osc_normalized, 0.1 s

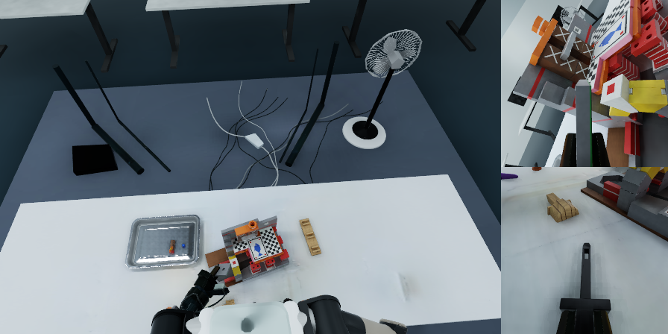R 116 -112 27, 35 78 -52, 91 -41 0, 14. L 277 119 141, 80 -57 -19, -44 -35 -83, 8. Camera -96 -14 1426, 57 -3 -82, -8 -100 -2

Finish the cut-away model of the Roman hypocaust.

[0.000, -0.002, 0.024, 0.000, 0.000, 0.000, 1.00, 0.000, 0.000, 0.000, 0.000, 0.000, 0.000, 1.00]
